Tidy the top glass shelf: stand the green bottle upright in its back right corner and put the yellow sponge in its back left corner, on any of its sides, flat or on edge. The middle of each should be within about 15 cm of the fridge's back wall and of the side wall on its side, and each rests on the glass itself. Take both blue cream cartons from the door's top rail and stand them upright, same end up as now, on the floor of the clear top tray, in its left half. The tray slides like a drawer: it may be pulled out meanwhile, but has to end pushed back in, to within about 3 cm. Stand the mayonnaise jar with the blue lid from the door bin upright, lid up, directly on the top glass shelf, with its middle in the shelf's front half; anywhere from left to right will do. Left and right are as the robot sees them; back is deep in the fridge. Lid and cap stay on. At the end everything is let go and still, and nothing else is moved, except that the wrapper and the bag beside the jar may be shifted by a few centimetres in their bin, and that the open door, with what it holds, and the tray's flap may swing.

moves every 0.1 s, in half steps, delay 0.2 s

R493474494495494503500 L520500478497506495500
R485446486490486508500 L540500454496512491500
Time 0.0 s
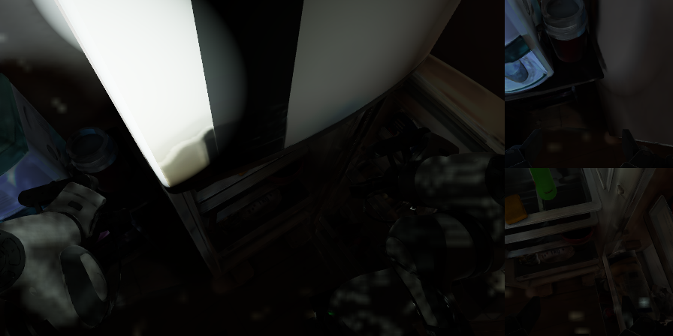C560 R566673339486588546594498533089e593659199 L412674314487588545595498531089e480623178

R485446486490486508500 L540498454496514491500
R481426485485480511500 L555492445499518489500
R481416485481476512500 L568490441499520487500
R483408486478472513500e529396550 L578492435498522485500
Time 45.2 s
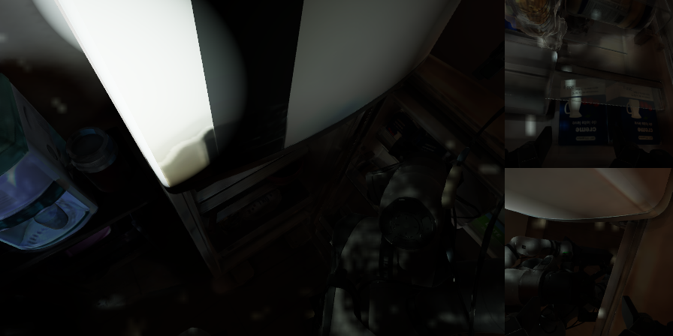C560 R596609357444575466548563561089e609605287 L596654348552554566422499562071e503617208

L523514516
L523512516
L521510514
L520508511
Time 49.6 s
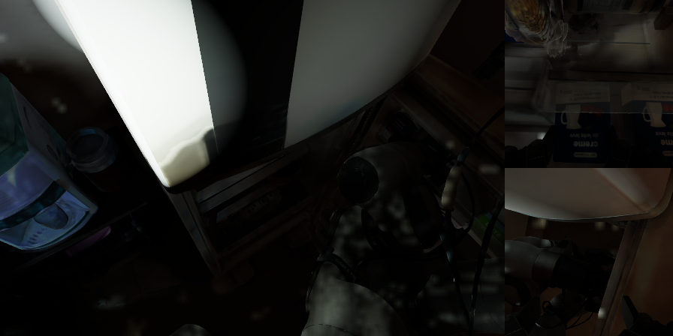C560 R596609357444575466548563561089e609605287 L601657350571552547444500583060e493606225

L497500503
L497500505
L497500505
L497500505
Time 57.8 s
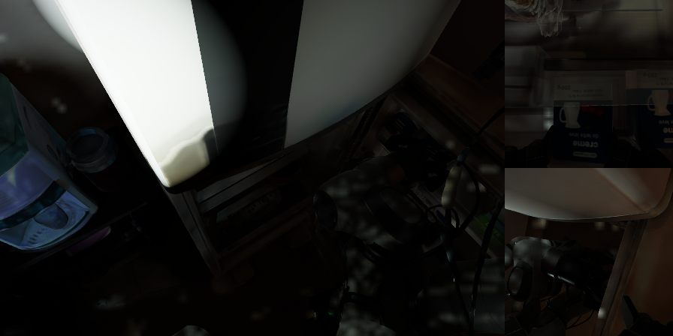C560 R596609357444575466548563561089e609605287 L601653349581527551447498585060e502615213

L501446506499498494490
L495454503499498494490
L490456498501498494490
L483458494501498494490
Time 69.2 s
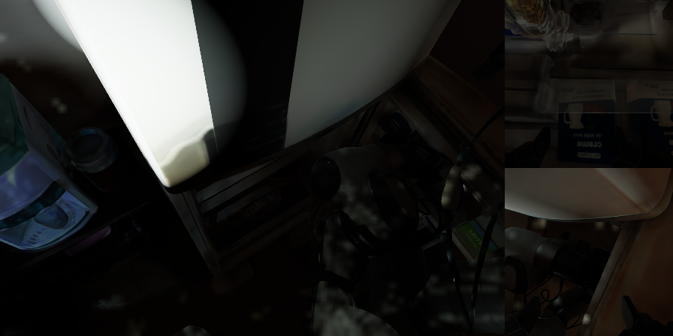C560 R596609357444575466548563561089e609605287 L598657347579546540455499589076e500613214

L496498507
L499498506
L499498504
hold
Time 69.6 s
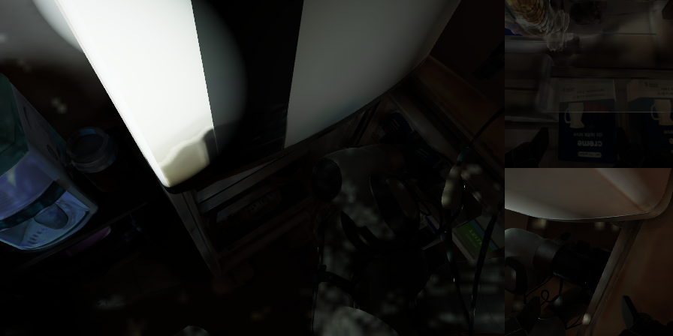C560 R596609357444575466548563561089e609605287 L598657347579546541454499589078e500613214

hold
hold
L500498502504500493500
L500500502507502487500
L500500502511502482500
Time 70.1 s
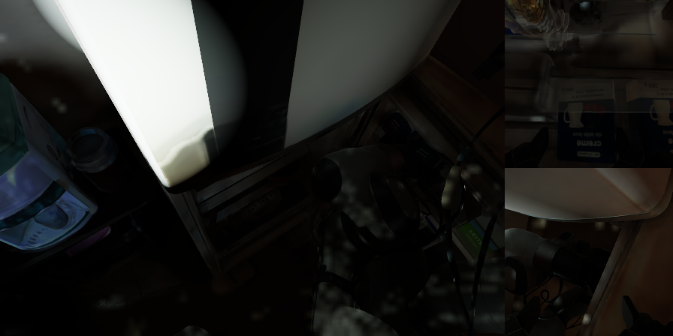C560 R596609357444575466548563561089e609605287 L597657347579545541454500589078e500613214

L498506501513504481500
L496510499513506481500
L497510497513506481500
L499508496513508481500
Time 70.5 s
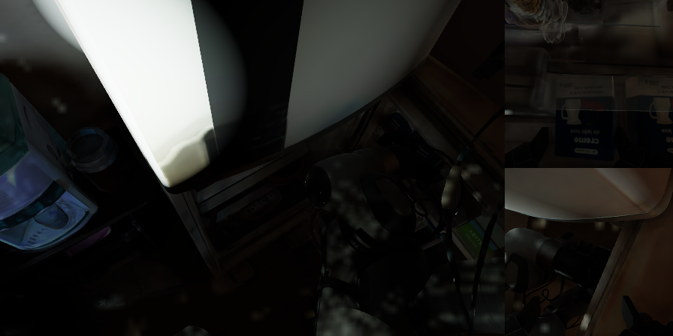C560 R596609357444575466548563561089e609605287 L598656348582537543453501588078e500613214

L499506496515508479500
L499504496515508479500
L499504498515506479500
L499502498514506485500
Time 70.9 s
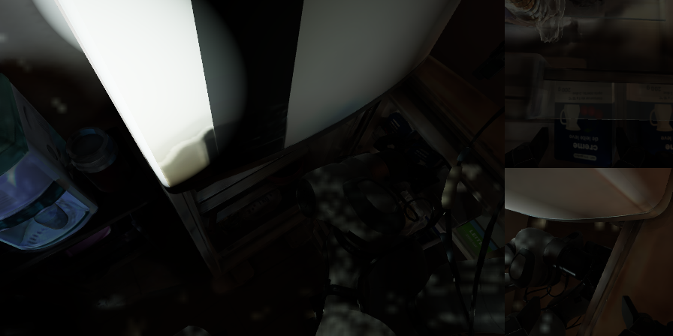C560 R596609357444575466548563561089e609605287 L597656348585528543454502589078e500613214

L498502500511504490500
L498498500510504494500
L500498500509504496500
L500498500509504496500
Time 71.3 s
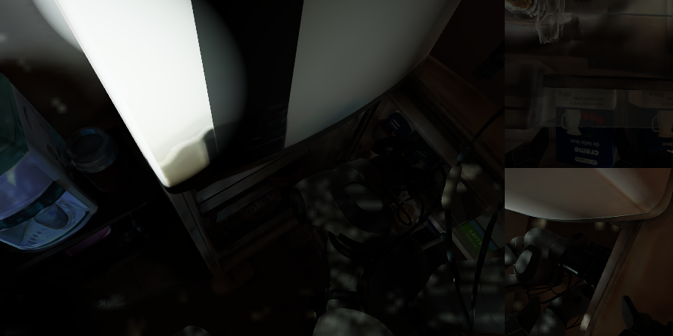C560 R596609357444575466548563561089e609605287 L597657348588520543456502590078e500613214

L498498501507504498500
L498500501507502498460
L498500501504500499460
L500500500502500499460
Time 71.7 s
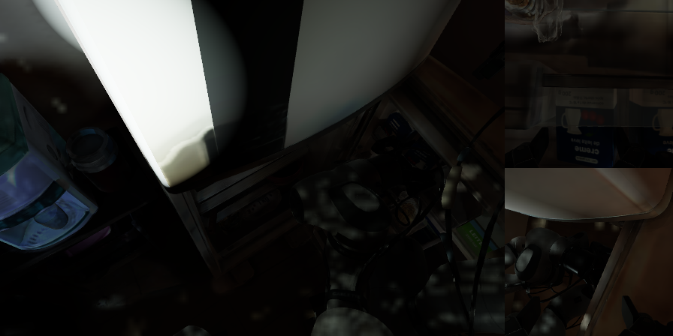C560 R596609357444575466548563561089e609605287 L597657348589518542457501590076e501613214

L500500498502500500460
L502500499500500500460
L502500499500500502460
L502500499500500502460
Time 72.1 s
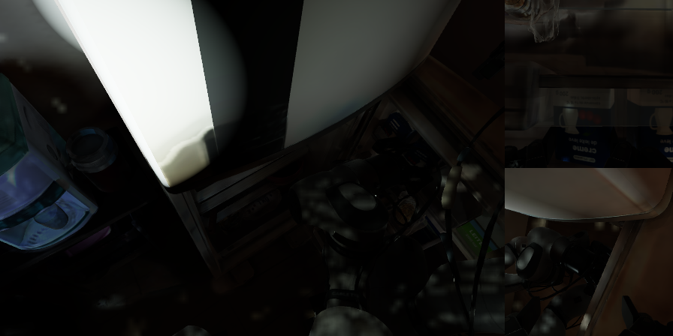C560 R596609357444575466548563561089e609605287 L597657348589517543457500590060e501613214

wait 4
L499490498
L497478497
L495464497
L492448498
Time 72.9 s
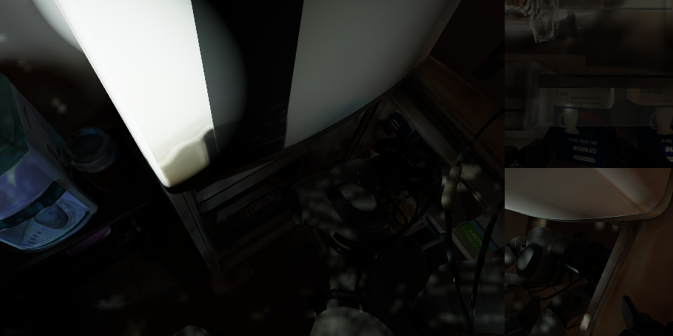C560 R596609357444575466548563561089e609605287 L597657348589517542457499590060e501613214

L492436498
L491430502
L493436502
L493444504497496497490
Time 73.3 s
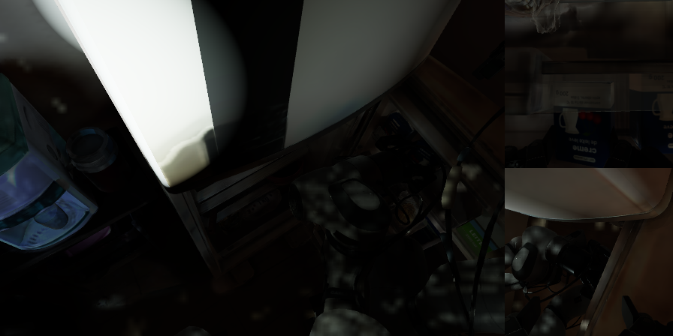C560 R596609357444575466548563561089e609605287 L597653347589518541459498591060e500613213

L493458504497496497490
L493468504497496497490
L493476504497496497490
L493478504497496497490
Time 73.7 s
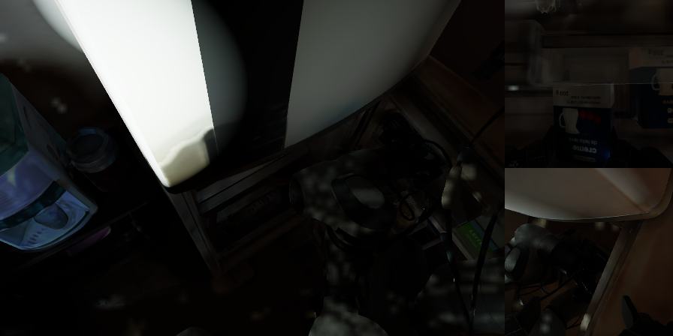C560 R596609357444575466548563561089e609605287 L597647347589518541459498591060e499613213

L493478504497496497490
L495480503
L497482503
L497484503
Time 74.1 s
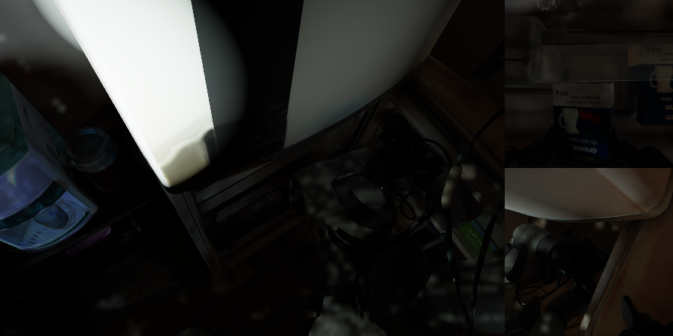C560 R596609357444575466548563561089e609605287 L597647347589518542458499591060e498612212

L499486504
L499486504
L499488504
L499488504
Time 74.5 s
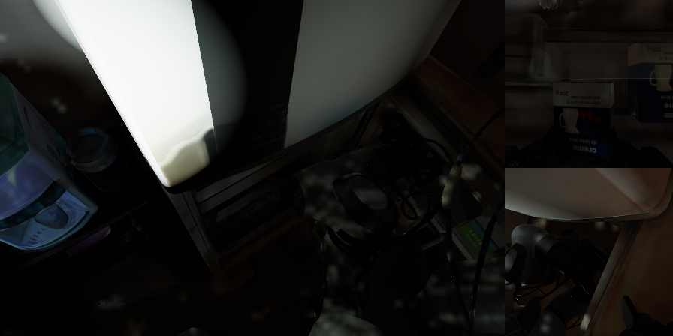C560 R596609357444575466548563561089e609605287 L596646347589519542457499590060e498612212

L499488504
L499488504
L499488504
L499488504
L499488504
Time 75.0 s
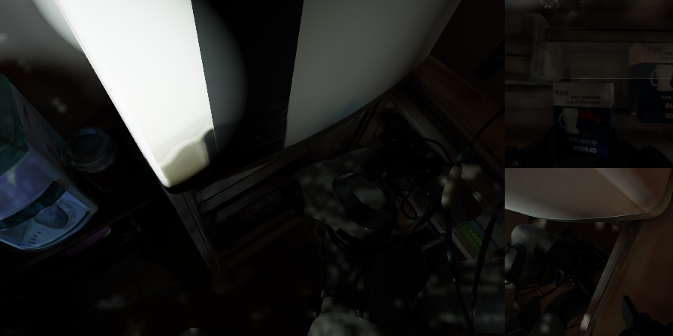C560 R596609357444575466548563561089e609605287 L596646347589518542457500590060e498612212

L499488504
L499488504
L492488500
L484488498
L473488491
L464488487
L457488481502498499490
L452488478
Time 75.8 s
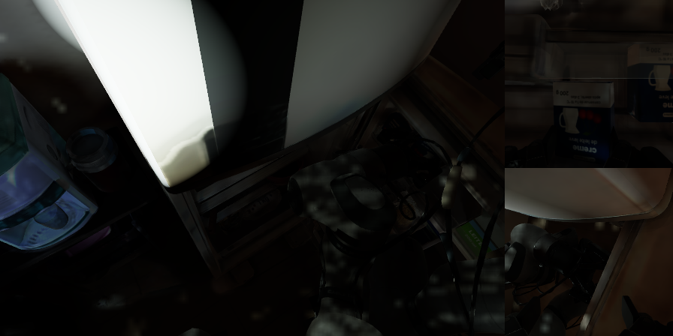C560 R596609357444575466548563561089e609605287 L595646347589519542457500590060e497611212

L451488473503498497490
L451488472
L465488475
L469488474502498499490
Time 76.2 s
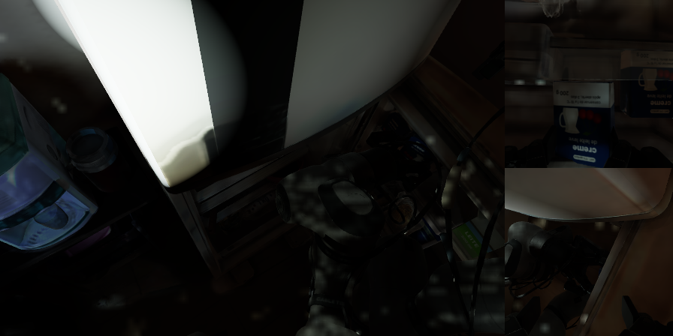C560 R596609357444575466548563561089e609605287 L590646345588519543456501590060e493610209

L474490473
L474492471502498499490
L482492473
L484494473
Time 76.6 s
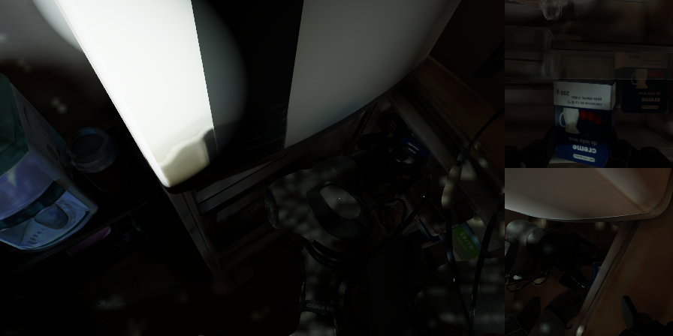C560 R596609357444575466548563561089e609605287 L584645344587518545454500589060e490610206

L486498472502498499490
L485502469
L485506468
L485510468498498500490
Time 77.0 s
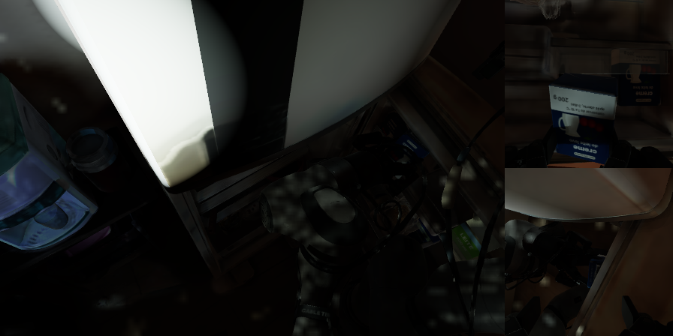C560 R596609357444575466548563561089e609605287 L581644343587517546453499588060e489610203

L491512469
L497516470
L500518473
L502520474
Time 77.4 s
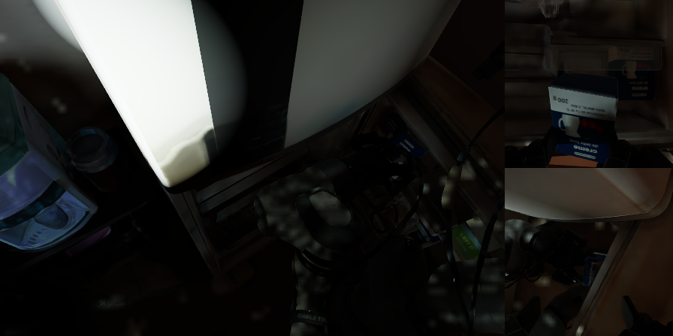C560 R596609357444575466548563561089e609605287 L578642342586516547452498588060e488611201

L502522474
L504522474
L504524474
L506524477
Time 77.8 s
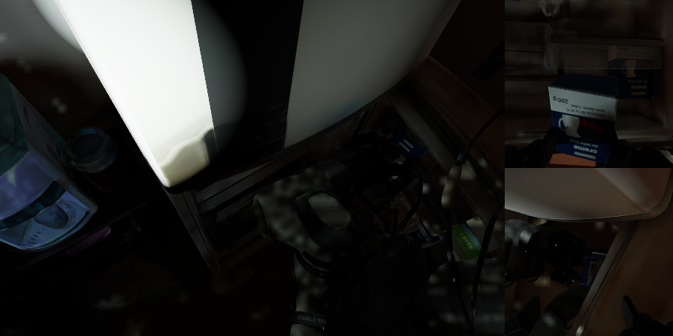C560 R596609357444575466548563561089e609605287 L578641342586516548451499587060e488611200

L504526483
L505526489
L502522499
L499514504
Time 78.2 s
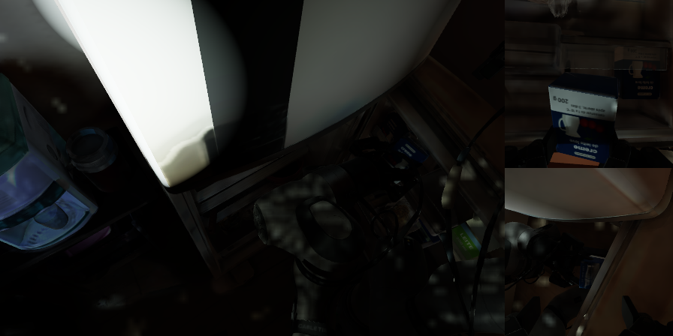C560 R596609357444575466548563561089e609605287 L579642339587516547452500588060e489614197

L494506509
L493500511
L495498511
L498496510
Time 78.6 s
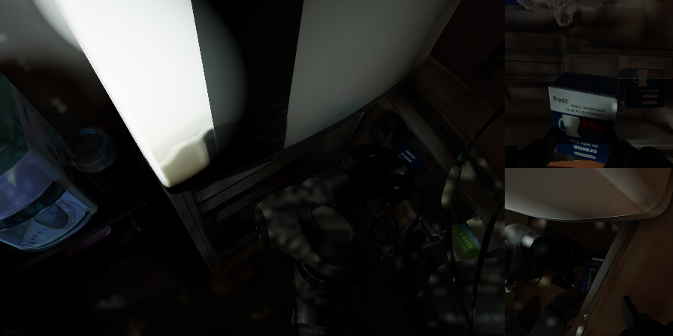C560 R596609357444575466548563561089e609605287 L579645337587518547453500588060e490615196

L498496508
L501496506
L503496503
L503496503
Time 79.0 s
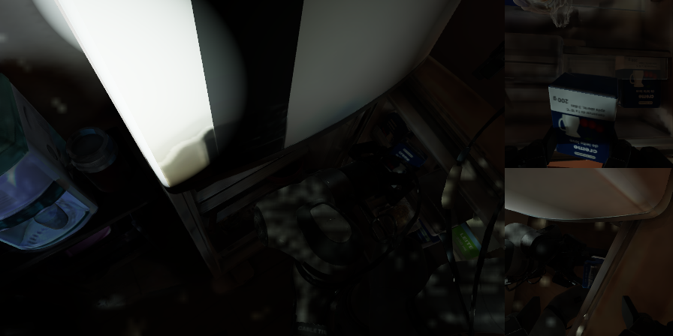C560 R596609357444575466548563561089e609605287 L578645338586518547452500588060e490615196

L504496501
L504496501
L503498503
hold
hold
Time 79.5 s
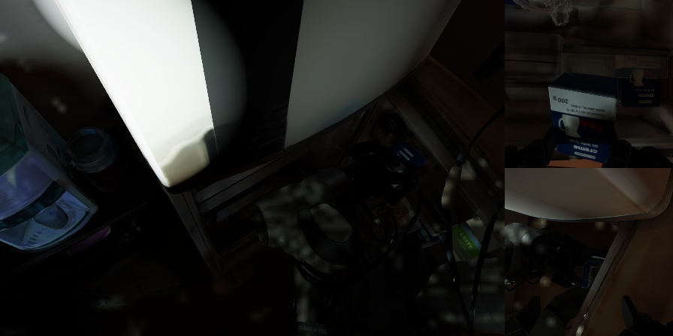C560 R596609357444575466548563561089e609605287 L578645338586517547452500588060e490615196

hold
hold
hold
hold
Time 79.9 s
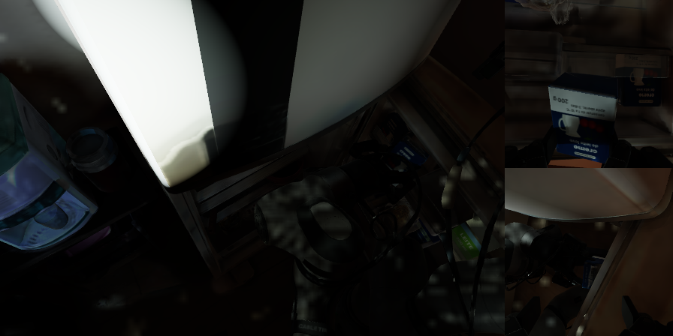C560 R596609357444575466548563561089e609605287 L579644339587517547452501588060e490614197

hold
L488506497
L476510496
L463520499499500504490
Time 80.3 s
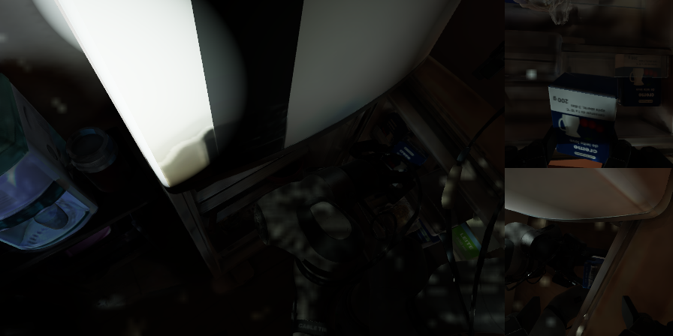C560 R596609357444575466548563561089e609605287 L579644339587517547452500588060e490614197

L451530498
L448544502
L450556502497502503490
L459564506
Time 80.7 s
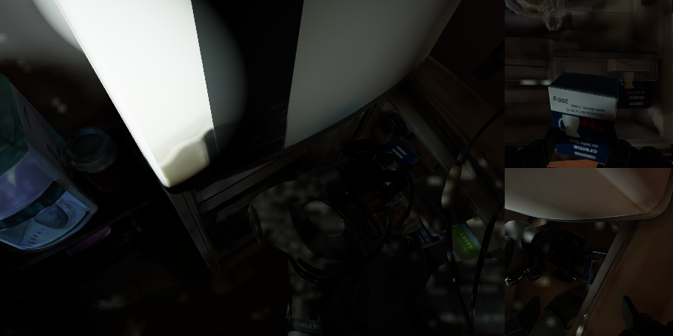C560 R596609357444575466548563561089e609605287 L576646340586518548451499587060e490614197

L468564513
L477560517
L487558519
L495552519
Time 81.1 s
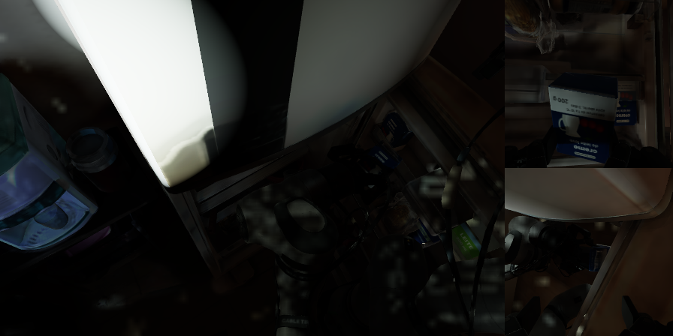C560 R596609357444575466548563561089e609605287 L569653342585520548451499587060e489613199

L500546516498502500490
L507538514
L512528511
L518516511
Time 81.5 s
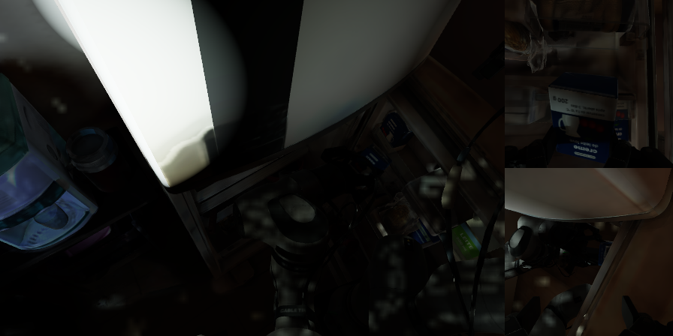C560 R596609357444575466548563561089e609605287 L568662346585522547452499588060e491611205

L521508507
L521502505
L519500505
L519504505
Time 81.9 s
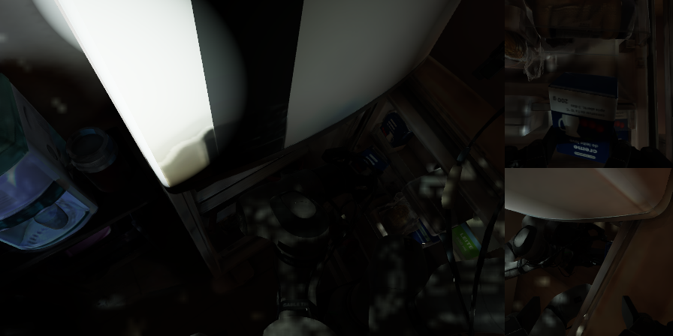C560 R596609357444575466548563561089e609605287 L569665347586522547452499588060e492610208

L517508504
L517516506
L517520506
L518522509
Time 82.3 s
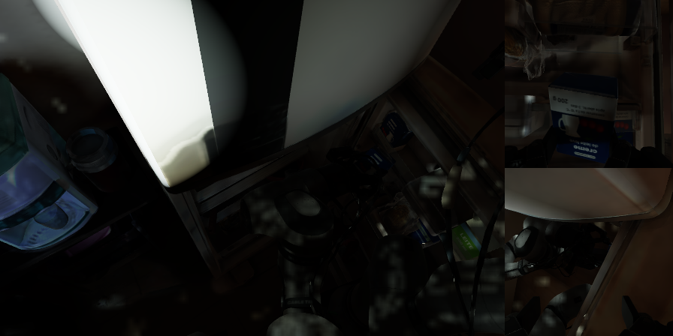C560 R596609357444575466548563561089e609605287 L572665348586522546453500588060e493610209

L520522509
L520522509
L520522511
L515518508
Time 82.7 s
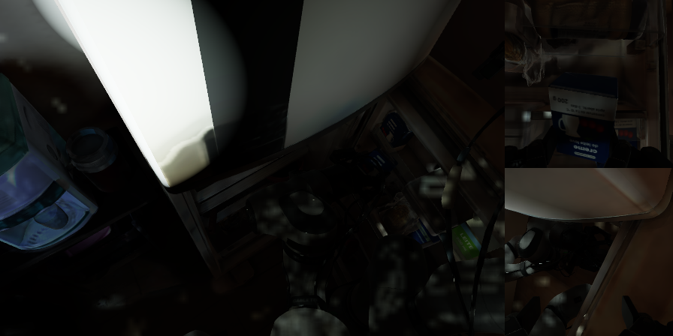C560 R596609357444575466548563561089e609605287 L575668348586521546453500588060e494610211

L511514507
L509510504
L510508502
L502506499
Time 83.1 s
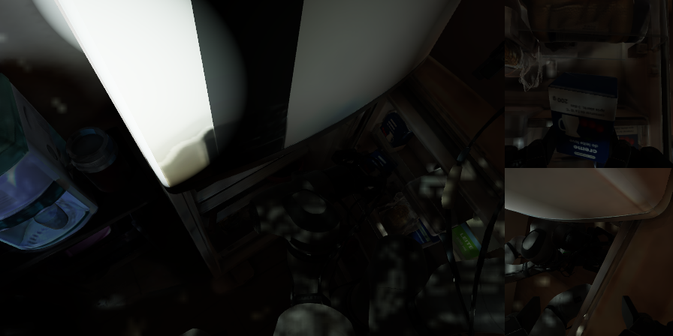C560 R596609357444575466548563561089e609605287 L576670349586521546453499588060e496610213

L495504495
L492502492
L486500488
L481496485
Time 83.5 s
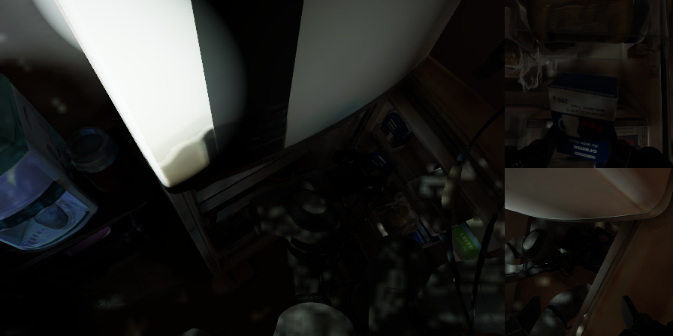C560 R596609357444575466548563561089e609605287 L576670349586521546453500588060e495610213

L477494484
L474494481
L478500480
L482504481
L486506482
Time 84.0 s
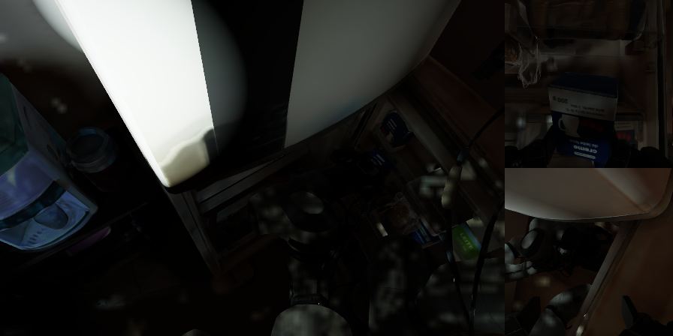C560 R596609357444575466548563561089e609605287 L575668349586520547452500588060e495610212

L488506483
L487506485
L487506485
L489506485
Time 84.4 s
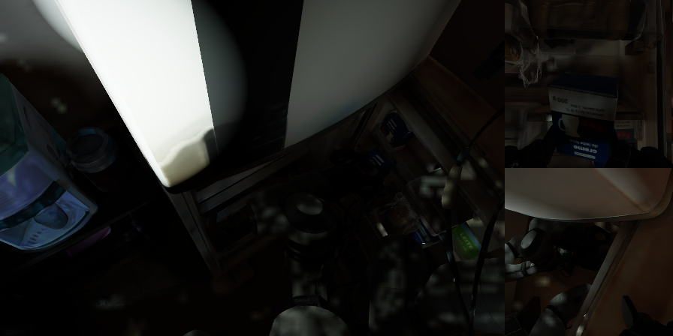C560 R596609357444575466548563561089e609605287 L574668349586520547452500588060e494610212

L492504490
L496500493
hold
hold
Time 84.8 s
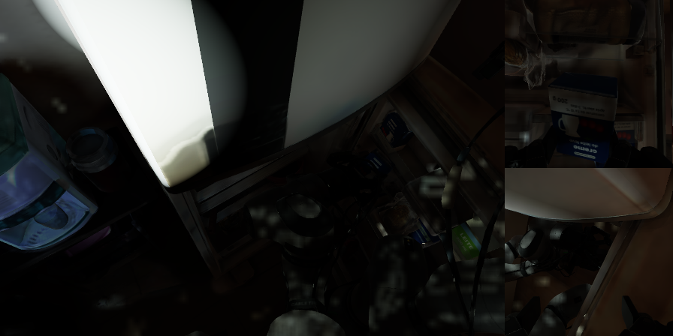C560 R596609357444575466548563561089e609605287 L573669347586521547452500588059e493610210

hold
hold
hold
hold
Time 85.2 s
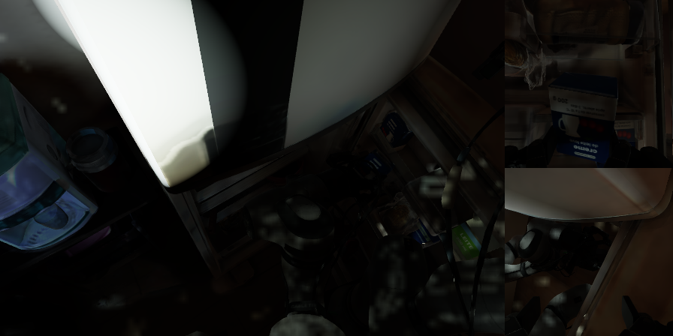C560 R596609357444575466548563561089e609605287 L572669347586521547452499588059e493610209

hold
hold
hold
hold
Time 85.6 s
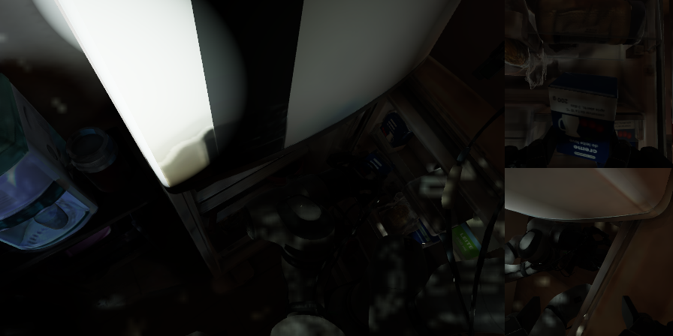C560 R596609357444575466548563561089e609605287 L573669347586521547452500588059e494610209

hold
L490500498
L481498493
L472496487
L467496482
L449486481502490499490
L432476485502480499490
L427472488504474499490
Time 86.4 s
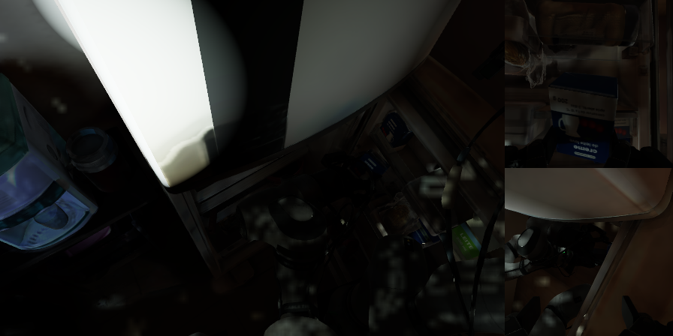C560 R596609357444575466548563561089e609605287 L568668346586521547452500588059e492611207

L418468490504468499490
L412466491504464499490
L416468492504466499490
L411466493504464499490
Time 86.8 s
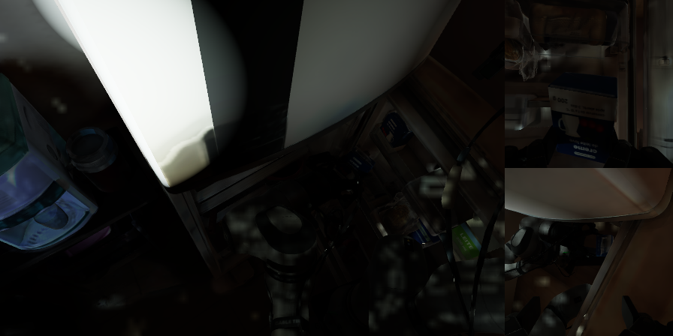C560 R596609357444575466548563561089e609605287 L558664346580520556443500582059e491613199

L407466494505460497490
L417472494505464497490
L414472491504462499490
L410472490504460499490
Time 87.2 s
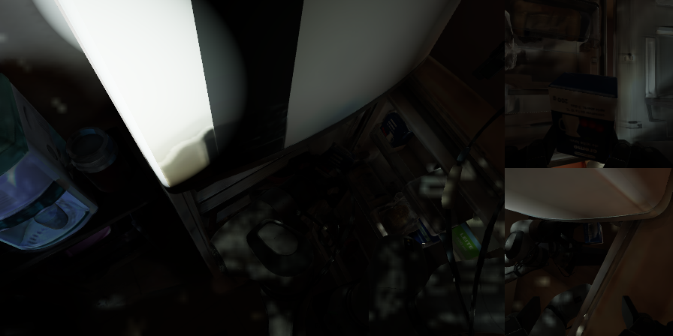C560 R596609357444575466548563561089e609605287 L545659346570519569430499571059e489619189

L422476491504466499490
L420476491505464497490
L412476491505460497490
L428482492504468499490
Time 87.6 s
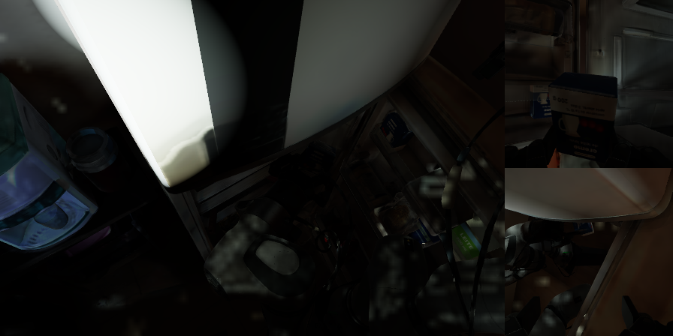C560 R596609357444575466548563561089e609605287 L534655346557517580419498558059e488625181

L429482489504464499490
L425484488504460499490
L441490490502468499490
L447492489504466499490e525546481
